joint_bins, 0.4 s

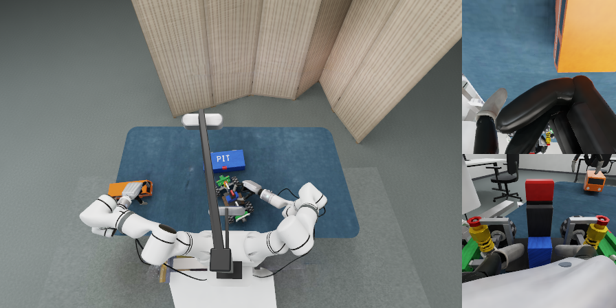R joints 43 -99 -10 -68 -92 61 41, 293 -39 80, -39 86 -32, 91 41 1, 41, tips -2 90 131, -16 125 153, -14 79 81, -30 80 71, -46 83 61. L joints -31 -64 34 -76 74 73 -22, 294 465 110, 1 -49 -87, 100 5 -2, 88, tips 4 68 142, 16 150 150, 18 80 81, 34 81 71, 54 79 71. Camera -100 -13 1288, 48 0 -88, -2 -100 -1

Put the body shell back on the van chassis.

130 142 124 128 122 133 143 126 128 128 128 128 128 128 128 128 128 128 128 128 128 128 128 128 125 130 157 123 115 121 255 128 128 128 128 128 128 128 128 128 128 128 128 128 128 128
